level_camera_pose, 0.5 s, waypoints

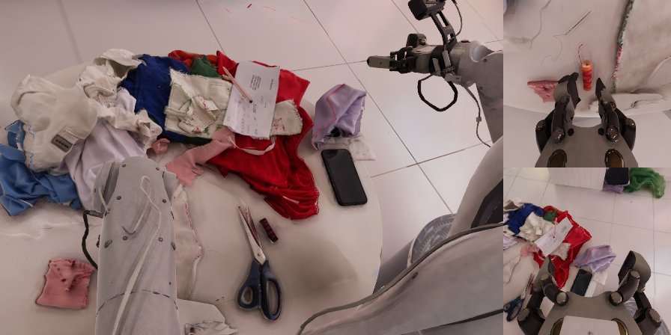R 443 525 673, -48 60 64, 80 1 60, 121. L -4 793 276, 0 100 -4, 100 0 -7, 28. Camera 822, 24 81 53, 96 -28 0
R611631418452560564580501560121 L499698319500600496600500493028

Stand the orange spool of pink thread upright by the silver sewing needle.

L499698322499597474600500493031
